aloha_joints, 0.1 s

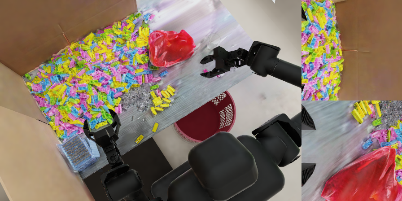R joints 0 -78 15 -111 -46 27 35, 432 -316 57, 38 55 -74, 82 -57 0, 56. L joints 3 7 9 -157 16 78 -3, 471 227 232, 94 -14 -30, -14 -99 2, 94. Camera 147 167 1326, 22 -14 -97, -54 -84 -1
[0.044, 0.126, 0.160, -2.737, 0.272, 1.353, -0.045, 1.00, 0.005, -1.363, 0.268, -1.933, -0.797, 0.470, 0.614, 0.59]

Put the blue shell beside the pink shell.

[0.044, 0.126, 0.160, -2.737, 0.272, 1.353, -0.045, 1.00, -0.073, -1.273, 0.255, -2.060, -0.914, 0.738, 0.379, 0.60]
